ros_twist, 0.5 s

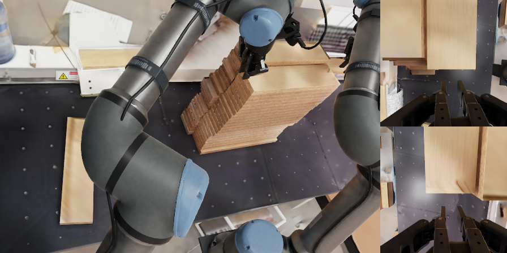R 447 -745 418, 0 5 -100, 100 6 0, 20. L 424 -321 416, 1 -18 -98, -100 -7 0, 20. Camera -100 216 1007, 47 -41 -78, -27 -91 32

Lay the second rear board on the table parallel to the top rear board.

right_twist: {linear: {x: -0.003, y: 0.020, z: -0.051}, angular: {x: 0.00, y: 0.00, z: 0.00}}
right_gripper: {position: 0.020}
left_twist: {linear: {x: 0.000, y: -0.021, z: -0.048}, angular: {x: 0.12, y: 0.01, z: 0.00}}
left_gripper: {position: 0.020}
